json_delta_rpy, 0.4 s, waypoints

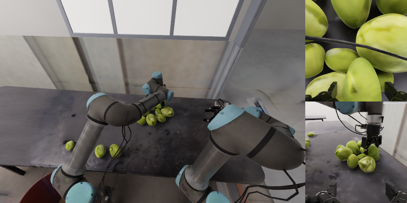R 531 -352 191, 29 83 -47, 95 -32 1, 87. L 729 -49 63, -6 -16 -99, 95 31 -10, 86. Camera -102 -17 949, 70 4 -71, 6 -100 1

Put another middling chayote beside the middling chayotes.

{"right": {"position": {"x": 0.0, "y": 0.0, "z": 0.1}}, "left": {"position": {"x": 0.1, "y": 0.1, "z": 0.2}, "grip": 0.52}}
